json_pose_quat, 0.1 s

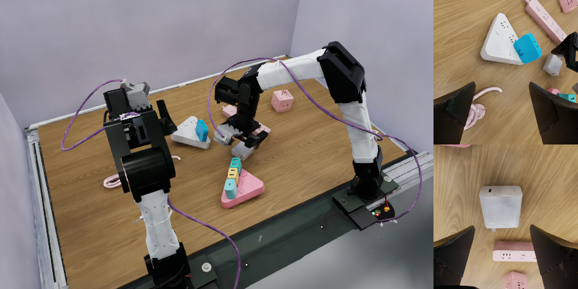R 322 -83 47, -5 16 -99, 92 38 1, 79. L 410 165 135, 53 -70 -47, -57 -71 42, 78. Camera -342 371 837, 62 -33 -71, -46 -89 1
{"right": {"position": [0.322, -0.083, 0.047], "rotation": [0.065, -0.554, -0.829, -0.052], "gripper": 0.079}, "left": {"position": [0.410, 0.165, 0.135], "rotation": [0.333, 0.839, -0.182, 0.390], "gripper": 0.078}}

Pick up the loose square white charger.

{"right": {"position": [0.321, -0.081, 0.020], "rotation": [0.070, -0.553, -0.829, -0.046]}, "left": {"gripper": 0.079}}
